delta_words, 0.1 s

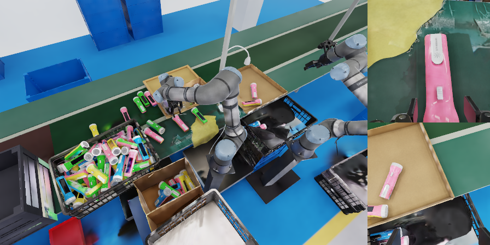R 841 771 1008, -8 88 47, 98 -2 19, 87. L -52 1100 875, 29 88 -37, -80 0 -60, 56. Camera 1186, 0 81 59, 100 0 0

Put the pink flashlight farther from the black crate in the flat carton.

R open 1 L right 2 down 4 near 3 tipaway 0 open 1
